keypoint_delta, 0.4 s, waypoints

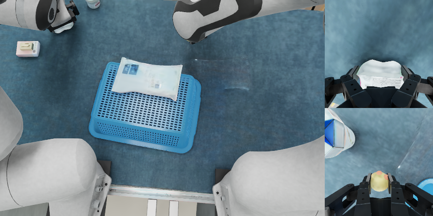R 101 724 483, 0 100 1, 43 1 -90, 27. L -364 777 565, -13 98 16, -85 -2 -52, 75. Camera 804, 0 95 30, 100 0 0

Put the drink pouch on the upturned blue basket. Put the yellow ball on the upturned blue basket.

R493423464512500472490499521 L500500500533501520466499479
